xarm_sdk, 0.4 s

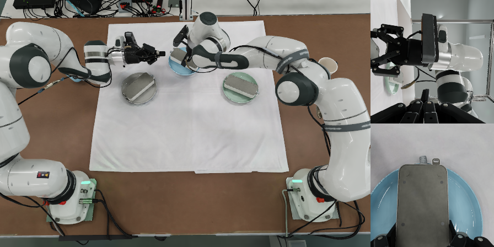R 656 10 33, 16 25 -95, 85 -52 1, 71. L 576 124 192, -1 -100 7, 0 7 100, 1. Camera -95 18 1033, 36 1 -93, -1 -100 -1
right.set_servo_cartesian([655.8, 9.8, 33.2, 179.6, -17.3, 58.5])
right.set_gripper_position(681)
left.set_servo_cartesian([575.9, 124.2, 192.2, 85.8, -0.3, -0.5])
left.set_gripper_position(5)

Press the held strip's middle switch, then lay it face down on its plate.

right.set_servo_cartesian([659.0, 13.9, 29.8, 178.8, -17.8, 60.2])
right.set_gripper_position(299)
left.set_servo_cartesian([575.9, 124.2, 192.3, 85.8, -0.3, -0.5])
left.set_gripper_position(0)
